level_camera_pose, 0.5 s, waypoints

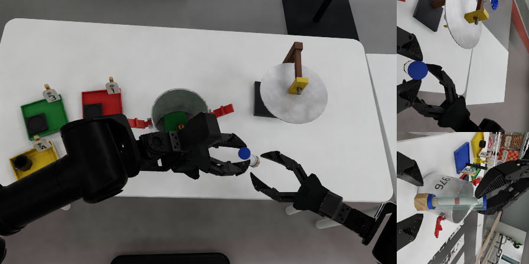R 219 789 220, -77 29 57, 49 -30 82, 46. L 161 702 222, 85 50 18, 20 0 -98, 27. Camera 962, 8 93 36, 100 -8 0
R555697305423529557549470582046 L540675305585550518520500402027

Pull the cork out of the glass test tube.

R552698307423529557549470582042 L540675305585550518520500402000
